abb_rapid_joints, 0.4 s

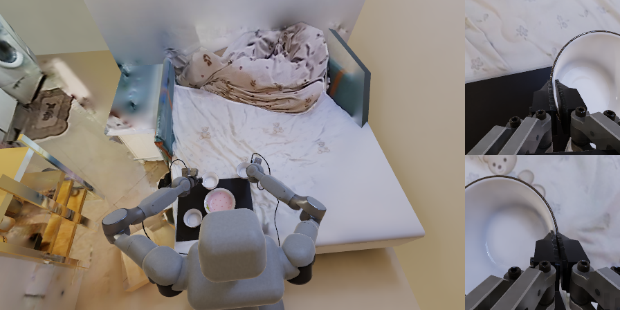R joints -17 60 -32 77 109 -21 63, 627 -175 108, 44 -7 -90, -34 -94 -9, 5. L joints 1 -41 60 -88 -106 22 -26, 590 170 134, 48 -26 -84, -17 -96 20, 4. Camera -83 -5 1455, 54 -3 -84, -9 -100 -2
T_ROB_R: MoveAbsJ [-17.0,59.8,-31.5,77.0,109.0,-20.7,63.1], vmax, fine, tool0;
T_ROB_R: g_MoveTo 5.0;
T_ROB_L: MoveAbsJ [0.6,-41.2,60.4,-88.3,-106.1,22.4,-26.0], vmax, fine, tool0;
T_ROB_L: g_MoveTo 3.7;

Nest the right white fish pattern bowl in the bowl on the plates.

T_ROB_R: MoveAbsJ [-18.0,59.4,-31.2,80.2,109.7,-19.2,64.8], vmax, fine, tool0;
T_ROB_R: g_MoveTo 0.0;
T_ROB_L: MoveAbsJ [3.2,-37.6,60.9,-100.8,-107.3,17.8,-34.4], vmax, fine, tool0;
T_ROB_L: g_MoveTo 0.0;
